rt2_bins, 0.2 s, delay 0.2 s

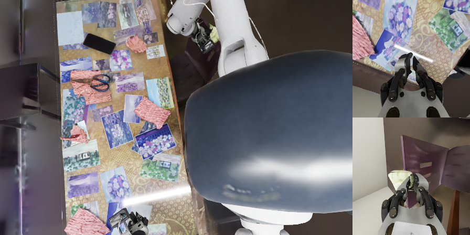R 14 -603 59, -70 -1 -72, 67 36 -65, 9. L 376 249 131, 26 -39 -88, -83 -56 0, 0. Camera 204 12 1002, 0 -20 -98, -100 2 0

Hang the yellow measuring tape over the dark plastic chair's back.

0 132 131 122 120 139 135 255 128 128 128 128 128 128 255
